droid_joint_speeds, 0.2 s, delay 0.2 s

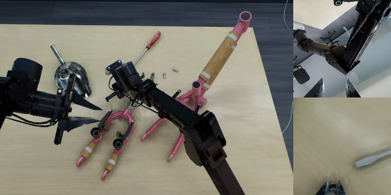R joints 37 144 122 -23 2 0, 519 96 27, 55 41 -73, 60 -80 0, 12. L joints -8 83 86 -76 63 -71, 263 116 294, 1 -90 -43, 82 -24 52, 27. Camera -11 -6 849, 50 0 -86, 0 -100 0

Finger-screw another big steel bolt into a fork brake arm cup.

[-0.06, -0.33, 0.24, -0.62, -0.48, 0.79, 1.00, -0.11, -0.43, -0.46, 0.69, -0.27, 1.10, 0.68]
